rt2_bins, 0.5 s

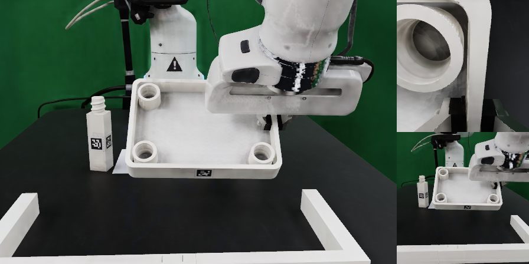R 457 113 110, -59 5 -81, 10 100 -1, 6. Camera 1014 -67 261, -95 12 -28, 12 99 1

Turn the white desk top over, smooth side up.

0 113 131 133 141 214 131 255
